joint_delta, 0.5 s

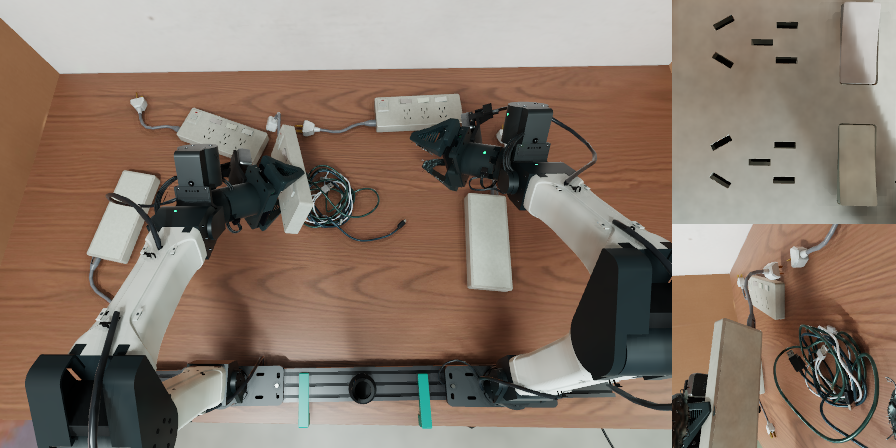R joints 1 102 62 -4 -53 49, 423 -119 175, 44 79 -43, -15 -40 -90, 92. L joints -1 84 50 -17 43 -55, 353 135 170, 46 -68 -57, 37 -44 82, 86. Camera 75 31 788, 32 3 -95, 0 -100 -3

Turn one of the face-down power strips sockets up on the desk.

R444400509254706172501 L459403557236150648488
